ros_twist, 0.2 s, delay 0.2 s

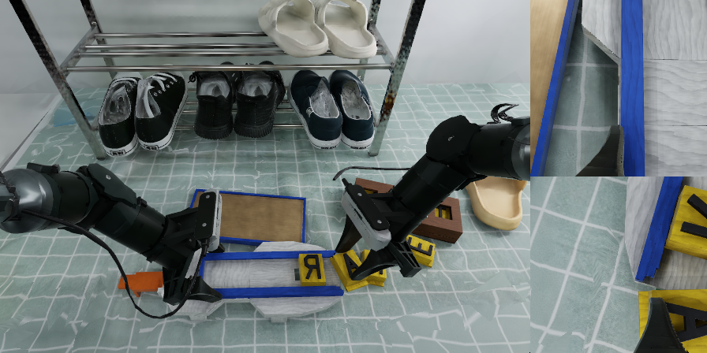R 254 -97 76, -18 49 -85, 95 30 -3, 43. L 248 113 58, 1 -55 -83, -100 -2 0, 74. Camera 2 35 527, 69 0 -72, -1 -100 0

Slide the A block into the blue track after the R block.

right_twist: {linear: {x: 0.004, y: 0.002, z: 0.000}, angular: {x: 0.00, y: -0.01, z: -0.02}}
right_gripper: {position: 0.000}
left_twist: {linear: {x: 0.002, y: 0.001, z: 0.000}, angular: {x: 0.00, y: 0.00, z: 0.00}}
left_gripper: {position: 0.050}
